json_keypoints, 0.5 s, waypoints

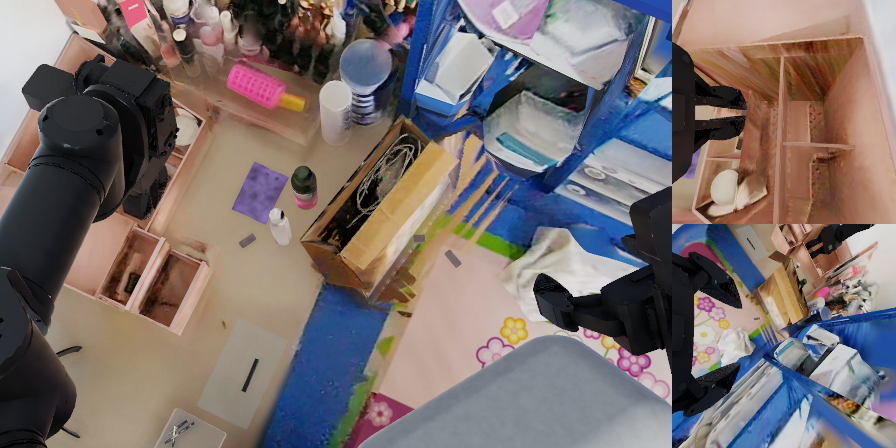R 260 -222 235, 53 10 -84, 16 -99 -2, 92. L 491 235 36, -20 16 -97, 74 -62 -26, 9. Camera 160 71 1138, 22 -6 -97, -26 -97 0
{"right": {"points": [195.9, -234.1, 335.7, 251.1, -166.6, 236.0, 268.7, -277.6, 233.9]}, "left": {"points": [515.1, 215.3, 151.7, 501.5, 225.9, 32.1, 480.2, 243.6, 39.5]}}

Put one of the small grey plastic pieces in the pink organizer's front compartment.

{"left": {"points": [513.7, 215.4, 141.3, 506.4, 221.3, 19.7, 473.9, 248.3, 30.8]}}
